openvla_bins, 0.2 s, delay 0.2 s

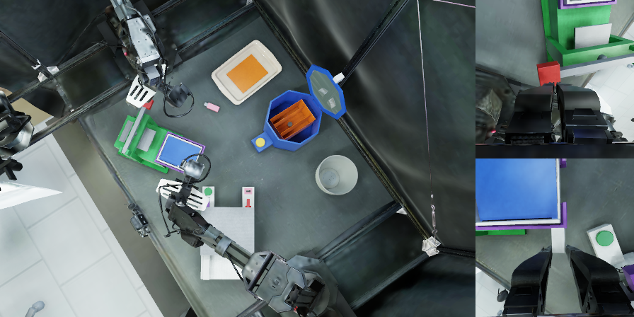R -163 84 1196, -3 -26 96, 91 40 14, 18. L -274 -174 1120, -24 32 92, -43 81 -40, 0. Camera 1283, 1 -16 -99

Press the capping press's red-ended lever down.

116 123 129 129 125 128 52 128 128 128 128 128 128 0
